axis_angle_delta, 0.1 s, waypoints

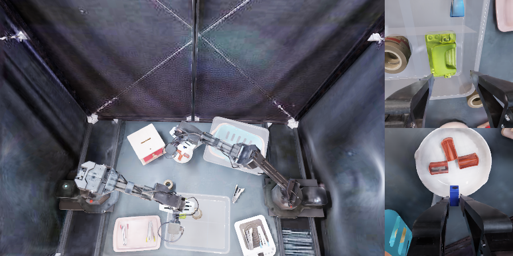R 245 38 82, -1 -3 -100, 62 79 -3, 11. L -70 63 84, 2 3 -100, 4 100 3, 51. Camera -222 1 1250, 44 0 -90, 2 -100 1

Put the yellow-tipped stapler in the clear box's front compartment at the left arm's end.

right position: -1.2 -0.4 7.3; rotation: 0.96 -0.27 0.09 1.5; gripper: 0.0
left position: -3.3 3.6 1.9; rotation: -0.68 0.30 -0.67 1.9; gripper: 4.5
